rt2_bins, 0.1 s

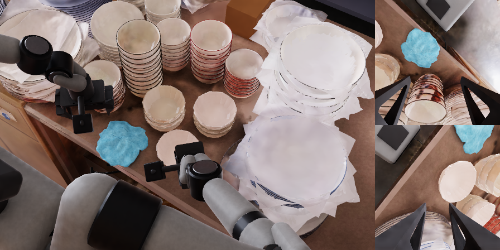R 336 -104 117, 25 28 -93, 68 64 37, 40. L 308 175 172, -1 0 -100, -65 76 1, 90. Camera -39 -335 1066, 43 27 -86, 53 -85 0

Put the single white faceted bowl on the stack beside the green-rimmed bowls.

0 129 129 127 129 126 132 142 127 128 128 128 129 124 2
